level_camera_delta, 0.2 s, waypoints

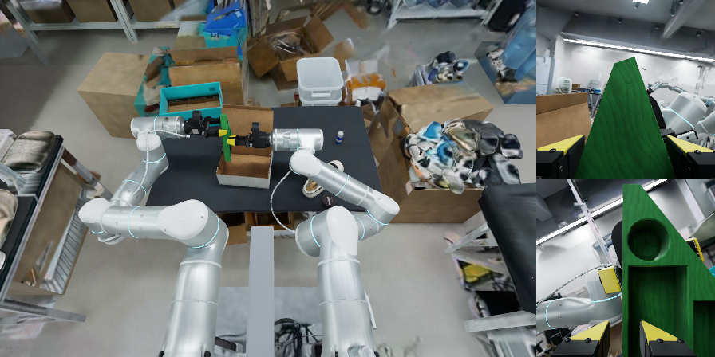R -199 1011 843, -100 0 2, 2 45 89, 26. L -218 973 893, 100 1 0, 0 -13 -99, 69. Camera 1266, -2 85 53, 100 2 0

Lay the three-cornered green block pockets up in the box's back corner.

R495501498500500500499 L500500500500500500459
